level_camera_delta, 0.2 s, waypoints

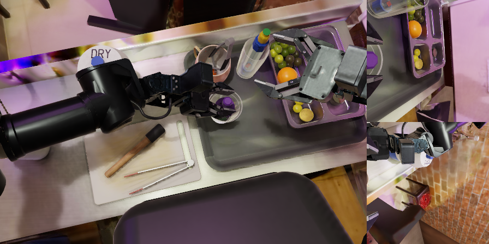R 150 497 226, -80 39 46, 36 -32 88, 77. L 109 703 209, 88 48 1, 2 -1 -100, 43. Camera 821, 0 98 22, 100 0 0

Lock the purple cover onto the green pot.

R500500500500499499501 L486475499500499500501
